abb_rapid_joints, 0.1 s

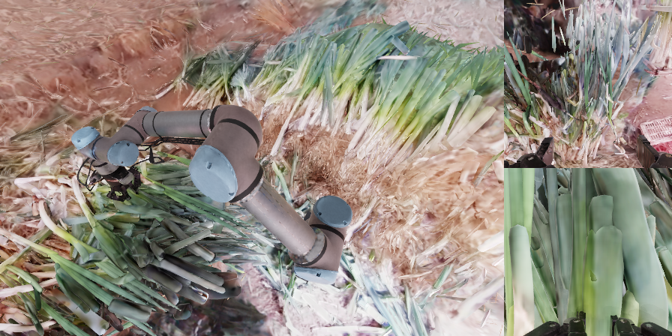R joints 98 -48 69 -100 -88 11, 676 -217 485, -18 1 -98, 6 100 0, 24. L joints 71 -127 111 -104 -81 -15, 376 503 854, 52 -2 -85, 3 100 0, 88. Camera 24 8 1361, 30 -52 -80, -87 -50 0
T_ROB_R: MoveAbsJ [97.8,-48.2,68.8,-100.0,-87.9,11.4], vmax, fine, tool0;
T_ROB_R: g_MoveTo 24.4;
T_ROB_L: MoveAbsJ [71.0,-127.2,111.4,-103.6,-81.1,-14.7], vmax, fine, tool0;
T_ROB_L: g_MoveTo 87.6;

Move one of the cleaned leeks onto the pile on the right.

T_ROB_R: MoveAbsJ [97.8,-48.5,68.4,-99.3,-87.9,11.5], vmax, fine, tool0;
T_ROB_R: g_MoveTo 0.0;
